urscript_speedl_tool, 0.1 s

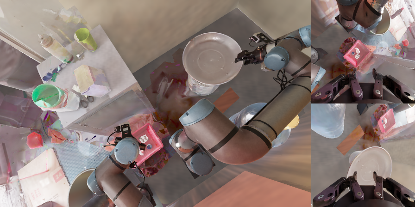R 355 807 459, -40 89 24, -90 -43 9, 59. L -240 783 34, -25 96 14, -93 -28 24, 57. Camera 1299, -14 95 28, 99 14 0

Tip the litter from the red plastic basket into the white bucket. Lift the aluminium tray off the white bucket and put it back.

speedl(in_tool([-0.066, -0.094, 0.011, 0.01, 0.14, 0.20]), a=5) # right
rq_move(86) # right
speedl(in_tool([0.030, -0.126, 0.246, 0.05, 0.02, 0.50]), a=5) # left
rq_move(87) # left
